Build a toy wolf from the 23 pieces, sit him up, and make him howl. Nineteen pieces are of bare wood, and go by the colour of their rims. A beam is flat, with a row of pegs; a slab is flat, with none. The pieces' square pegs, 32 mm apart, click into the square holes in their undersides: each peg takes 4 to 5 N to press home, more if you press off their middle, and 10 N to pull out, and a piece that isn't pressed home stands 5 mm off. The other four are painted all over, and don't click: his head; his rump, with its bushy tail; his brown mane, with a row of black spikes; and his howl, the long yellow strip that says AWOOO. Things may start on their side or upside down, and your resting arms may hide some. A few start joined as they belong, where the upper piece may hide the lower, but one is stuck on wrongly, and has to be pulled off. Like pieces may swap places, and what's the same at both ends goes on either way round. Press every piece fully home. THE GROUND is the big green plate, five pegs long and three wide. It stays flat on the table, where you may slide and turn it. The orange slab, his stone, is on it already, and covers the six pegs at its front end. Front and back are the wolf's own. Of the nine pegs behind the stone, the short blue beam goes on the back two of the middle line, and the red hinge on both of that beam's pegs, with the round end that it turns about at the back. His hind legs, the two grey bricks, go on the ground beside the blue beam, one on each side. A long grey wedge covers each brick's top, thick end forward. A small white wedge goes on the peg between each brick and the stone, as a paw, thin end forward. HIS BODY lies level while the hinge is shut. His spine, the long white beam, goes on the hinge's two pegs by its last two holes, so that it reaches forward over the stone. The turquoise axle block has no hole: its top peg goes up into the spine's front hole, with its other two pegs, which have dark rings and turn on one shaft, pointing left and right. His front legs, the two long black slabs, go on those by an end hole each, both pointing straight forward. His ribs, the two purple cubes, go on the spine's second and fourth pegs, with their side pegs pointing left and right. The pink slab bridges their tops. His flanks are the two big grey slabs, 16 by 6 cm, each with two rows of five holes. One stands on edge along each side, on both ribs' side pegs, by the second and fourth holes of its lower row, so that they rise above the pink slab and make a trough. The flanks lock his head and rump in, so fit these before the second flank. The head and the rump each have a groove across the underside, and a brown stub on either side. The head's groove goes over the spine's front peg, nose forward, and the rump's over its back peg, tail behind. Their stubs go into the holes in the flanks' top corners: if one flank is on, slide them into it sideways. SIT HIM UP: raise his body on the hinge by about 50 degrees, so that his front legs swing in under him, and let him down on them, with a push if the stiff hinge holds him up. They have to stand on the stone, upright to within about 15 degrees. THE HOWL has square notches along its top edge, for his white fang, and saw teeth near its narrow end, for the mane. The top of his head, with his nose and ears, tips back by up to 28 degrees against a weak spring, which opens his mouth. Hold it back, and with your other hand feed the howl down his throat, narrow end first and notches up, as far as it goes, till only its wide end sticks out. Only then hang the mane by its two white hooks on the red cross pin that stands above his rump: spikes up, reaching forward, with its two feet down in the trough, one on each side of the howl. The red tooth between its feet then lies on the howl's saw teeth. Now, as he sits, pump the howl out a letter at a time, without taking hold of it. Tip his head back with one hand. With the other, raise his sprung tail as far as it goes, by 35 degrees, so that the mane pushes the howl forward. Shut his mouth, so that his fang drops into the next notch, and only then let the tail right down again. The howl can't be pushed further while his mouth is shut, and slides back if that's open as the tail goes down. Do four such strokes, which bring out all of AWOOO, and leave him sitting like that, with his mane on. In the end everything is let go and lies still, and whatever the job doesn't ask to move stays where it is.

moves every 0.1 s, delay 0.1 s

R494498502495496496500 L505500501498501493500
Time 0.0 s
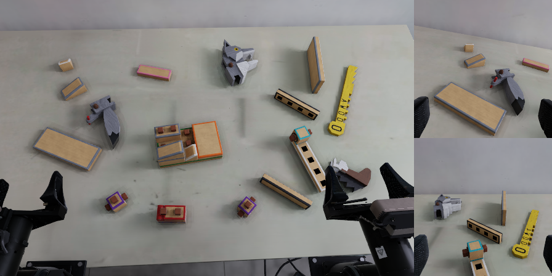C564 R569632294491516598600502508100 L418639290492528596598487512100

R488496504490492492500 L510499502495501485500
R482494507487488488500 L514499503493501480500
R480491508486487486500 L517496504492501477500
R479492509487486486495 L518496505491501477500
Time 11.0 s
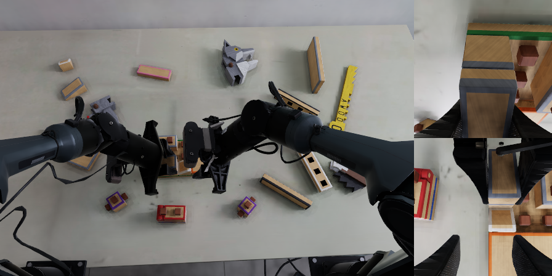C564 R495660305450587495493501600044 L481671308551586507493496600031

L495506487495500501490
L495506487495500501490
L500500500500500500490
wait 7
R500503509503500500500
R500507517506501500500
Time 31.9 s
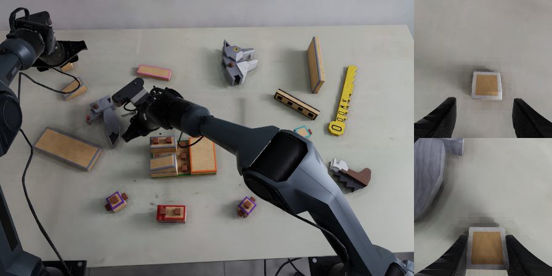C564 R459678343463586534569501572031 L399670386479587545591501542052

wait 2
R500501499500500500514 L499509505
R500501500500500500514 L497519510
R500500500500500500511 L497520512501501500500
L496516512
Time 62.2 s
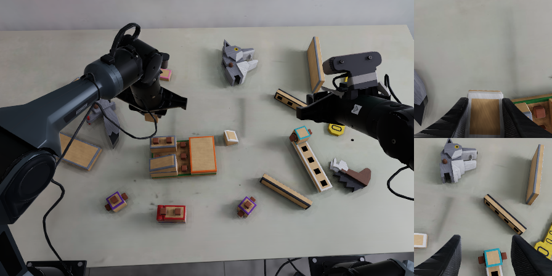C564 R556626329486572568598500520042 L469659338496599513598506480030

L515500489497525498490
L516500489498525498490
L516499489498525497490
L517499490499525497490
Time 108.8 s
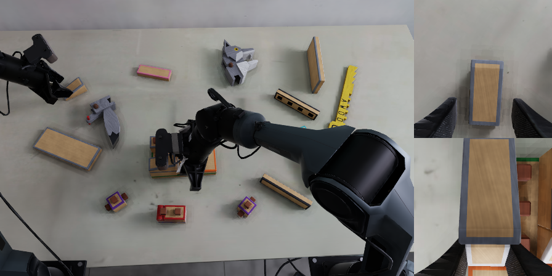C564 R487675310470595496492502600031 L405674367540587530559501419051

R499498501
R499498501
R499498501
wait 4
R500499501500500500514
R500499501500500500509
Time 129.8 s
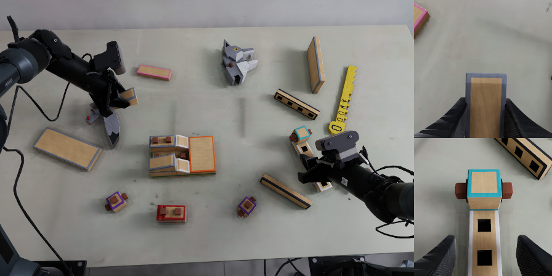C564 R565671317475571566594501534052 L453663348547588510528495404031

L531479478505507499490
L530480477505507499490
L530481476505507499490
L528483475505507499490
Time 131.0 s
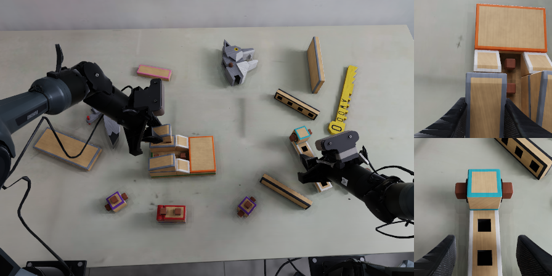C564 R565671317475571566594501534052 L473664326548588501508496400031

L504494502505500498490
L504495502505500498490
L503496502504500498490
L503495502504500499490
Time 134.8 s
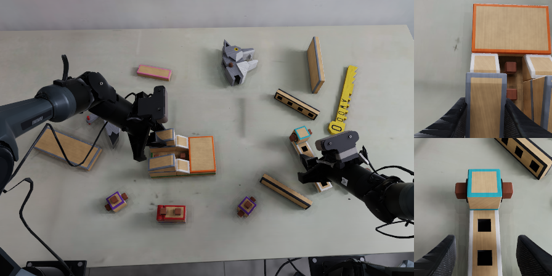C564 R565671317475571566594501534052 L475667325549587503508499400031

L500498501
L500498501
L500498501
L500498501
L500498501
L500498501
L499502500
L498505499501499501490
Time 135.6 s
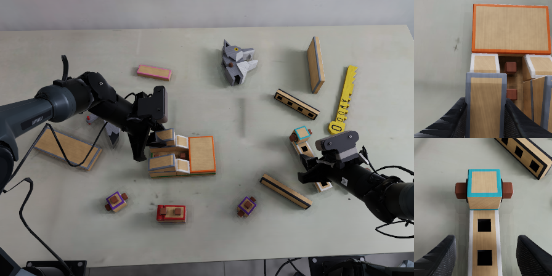C564 R565671317475571566594501534052 L475667325549587503508499400031

L497508497500500501490
L496510495498500502490
L495513493498500502490
L495515492497500503490
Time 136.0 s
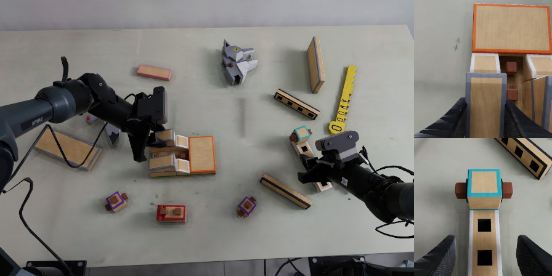C564 R565671317475571566594501534052 L475667325550587504508500400031

L494518491496500504490
L493520489495501504490
L500500500500500500490
hold
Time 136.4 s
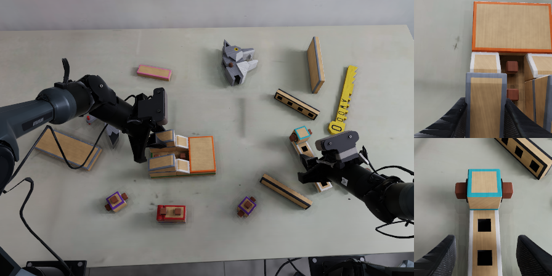C564 R565671317475571566594501534052 L475668325549587504508500400031

L499502499
L498501499
L498500499
L498499499
L498499499
L499494501
L501489503
L501490502
L501491502
L500492502
L500492502
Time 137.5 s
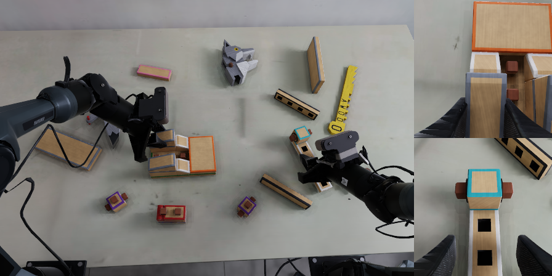C564 R565671317475571566594501534052 L475668325549587504509499400031

L500492502
L500492502
L500492502
L500493502
L501493501
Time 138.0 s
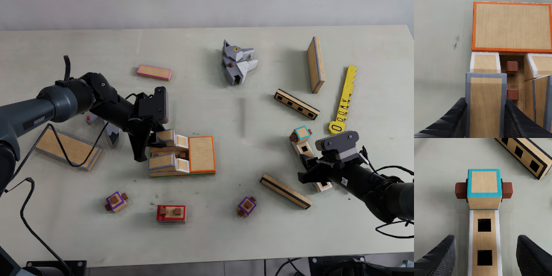C564 R565671317475571566594501534052 L475668325548588503508499400031

L501494502
L501494502
L501494502
L501494502
L501494502
L501494502
L501495502
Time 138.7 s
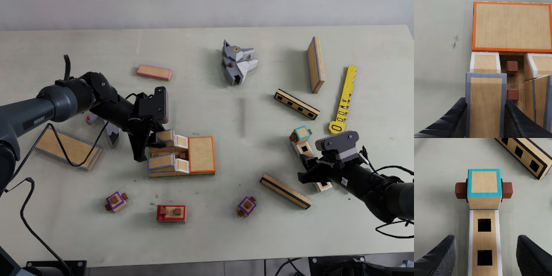C564 R565671317475571566594501534052 L475667325548588502508498400031

L501495502
L501495503
L501495503
L501495503
L501495503
L501496502
L501496502
L501497502
L501497501
L501497501501499499514
L501497502501499499509
L500497502501500500506
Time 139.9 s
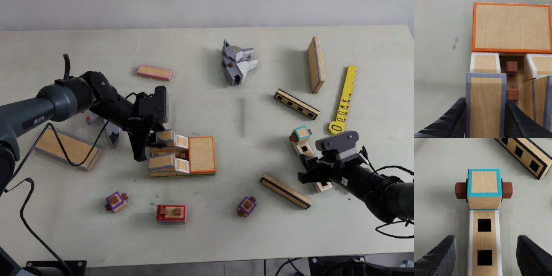C564 R565671317475571566594501534052 L475666325548587503508499400036

L500501500
L499503499
L498504499
L493497499
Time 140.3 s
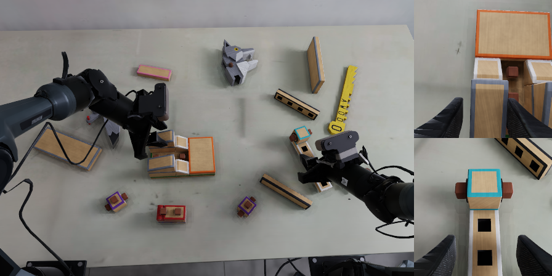C564 R565671317475571566594501534052 L475665325549587504508499400040

L489491499500499501500
L487486499
L485485500
L489492499
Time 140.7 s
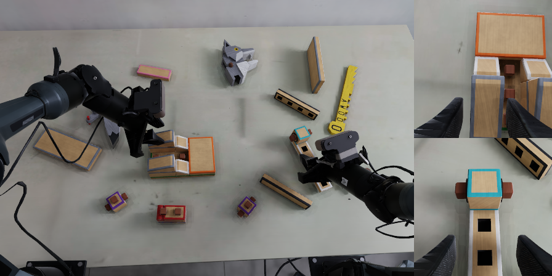C564 R565671317475571566594501534052 L474661325550587504509500400040

L493499499
L496503499
L496504500
L496504500
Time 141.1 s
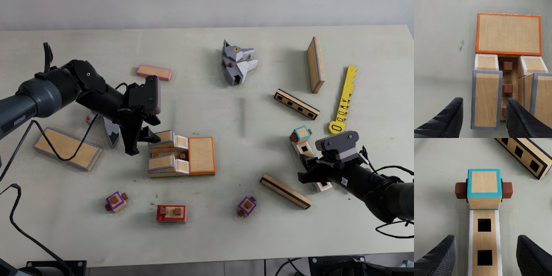C564 R565671317475571566594501534052 L472658325550587504509499400040

L496504500
L496504500
L496504500
L497504500
L498504500
L499503500
L499503500
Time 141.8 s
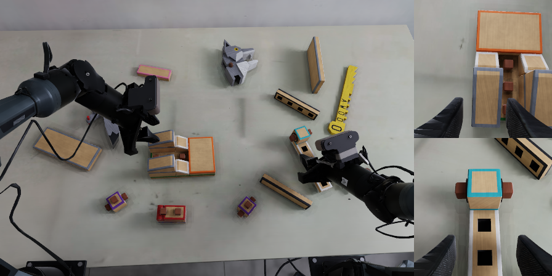C564 R565671317475571566594501534052 L471659325549587504509499400040

L499503500
L499503500
L499503500
L499503500
L499503500
L499502500
L500502500
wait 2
L497491494497497501500
L494480489495495502500
L501482480490490504500
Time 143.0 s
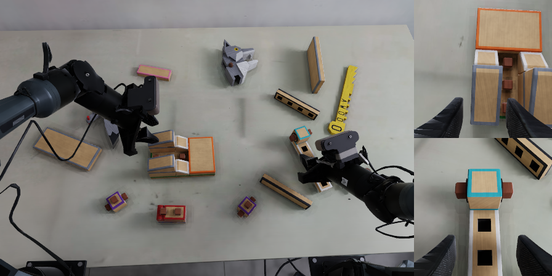C564 R565671317475571566594501534052 L471658325548588504510499401040

L509488473487487505500
L515495471486485506516
L516499468486484507516
L514500468486483508520
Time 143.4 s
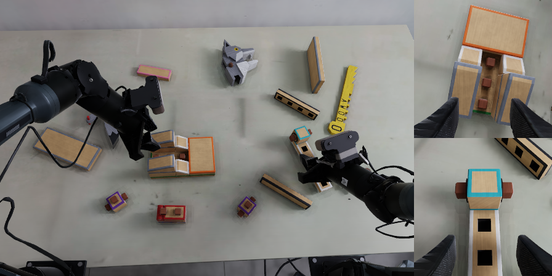C564 R565671317475571566594501534052 L473655318542591500526488404051

L512500469487482509513
L511501470488481509518
L510501470490480510513
L509501471491480510511
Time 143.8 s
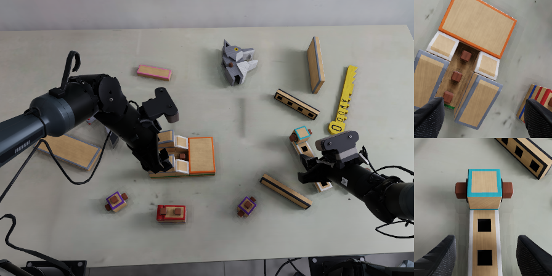C564 R565671317475571566594501534052 L477656309533594495547479414076

L508500472492480510506
L507500473494479509500
L506500473495479510500
L505500474496478509500
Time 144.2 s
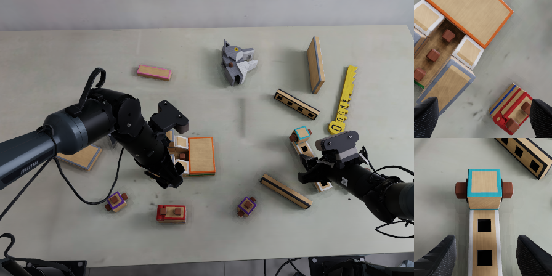C564 R565671317475571566594501534052 L479656300523597494567480429084

L504500476498478509500
L503500477499478509500
L502500479500478508500
L502499480502477507500
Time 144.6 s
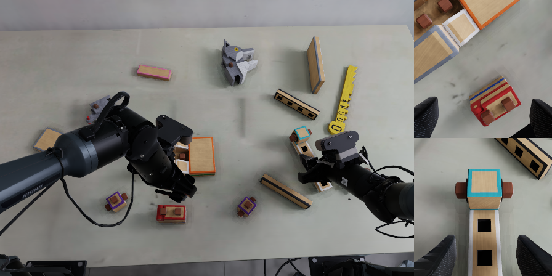C564 R565671317475571566594501534052 L481657291513599497586488451084

L501499481503477507500
L501499481504477506500
L501499482505477505500
L501499483506477504500
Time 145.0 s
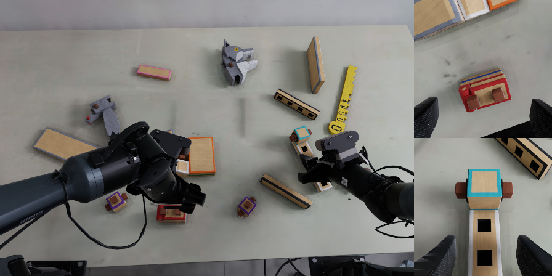C564 R565671317475571566594501534052 L481657286506600502596495471084

L501499485507477503500
L500505491505483501500
L500509496504490500500
L501511500503496500500
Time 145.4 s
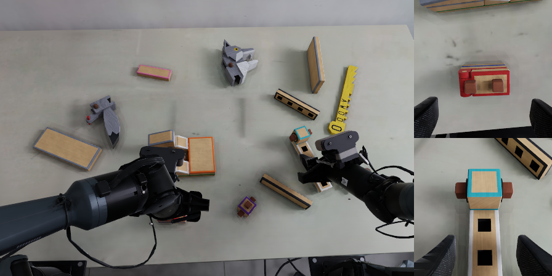C564 R565671317475571566594501534052 L481659281500600509600501494084

L503510501502498499500
L503510501501498500500
L502511500
L502512500501498501500
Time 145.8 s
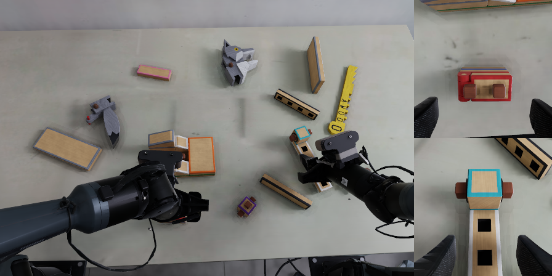C564 R565671317475571566594501534052 L481661281501599511600500497084

L501512500
L501509500
L501506500
L502503499
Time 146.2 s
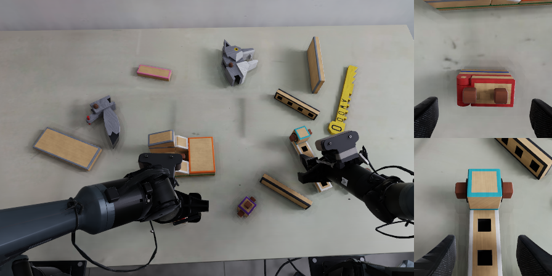C564 R565671317475571566594501534052 L481664281500599511600500499084

L502503499
L501502500
hold
hold
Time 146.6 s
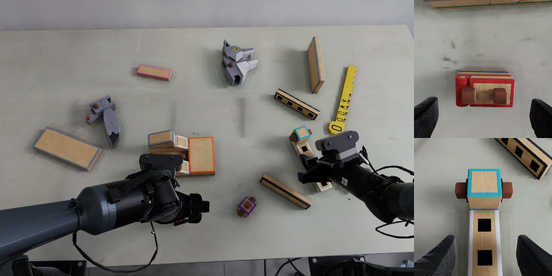C564 R565671317475571566594501534052 L481664281500599511600500499084

hold
hold
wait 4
L500510501
L500518502
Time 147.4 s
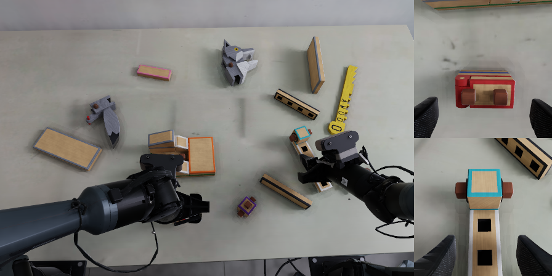C564 R565671317475571566594501534052 L481665281499599512600501498084

L500521503
L500515503
L500512503
L499511502
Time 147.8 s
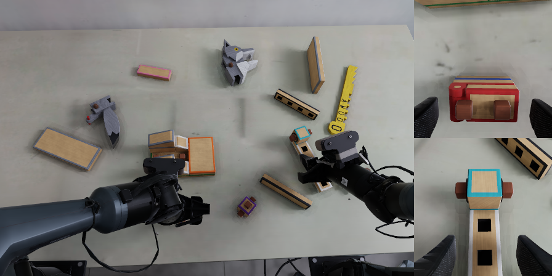C564 R565671317475571566594501534052 L482671282500599512600501498084

L499511502
L499510501
L499507501
L498507502501499500500
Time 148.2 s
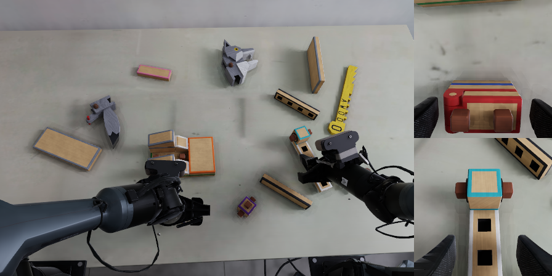C564 R565671317475571566594501534052 L482674282500599512600501498084

L498507502
L499508502
L499506501
L499503501
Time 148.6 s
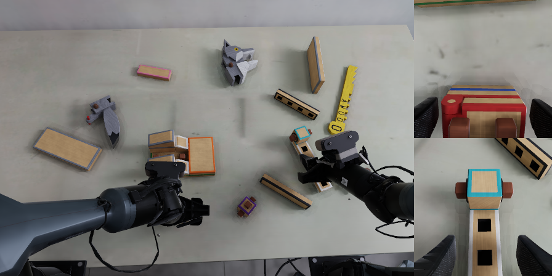C564 R565671317475571566594501534052 L482676282500599513600501498084

L498501500500499500460
L498501500500499500460
L498500500500499500460
L498500501499499500460
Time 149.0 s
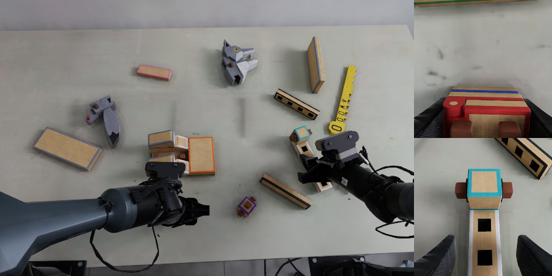C564 R565671317475571566594501534052 L481677283500599513600500499063

L498500501499499500460
L499500500500500500460
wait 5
L500479501
L501458502
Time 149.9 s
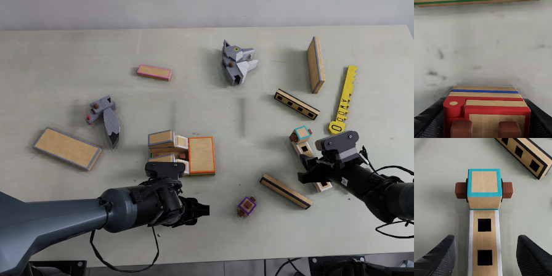C564 R565671317475571566594501534052 L482677283500599513600500499063

L500442506501499499490
L500435509502499499490
L496444524504497499490
L493454537506497499490
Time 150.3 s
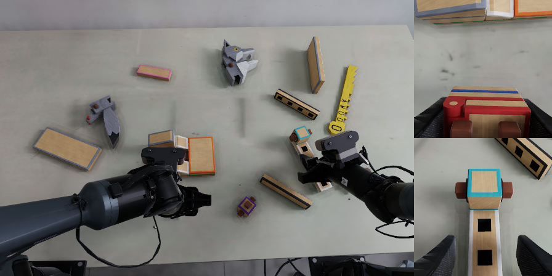C564 R565671317475571566594501534052 L482661286500599515600500499063

L490468544507496499490
L489476545508497500490
L490481540507498501490
L488485539506498502490
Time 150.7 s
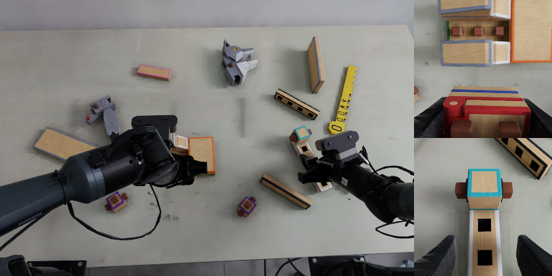C564 R565671317475571566594501534052 L479651301501597523600498504063

L487489537506498502490
L487491533505498502490
L490492527504499501490
L494499520503500501490
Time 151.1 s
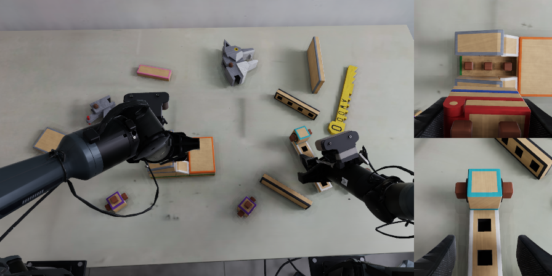C564 R565671317475571566594501534052 L475649310499596527600500506063

L497504515503500500490
L500506512503500500490
L500506510
L499506508
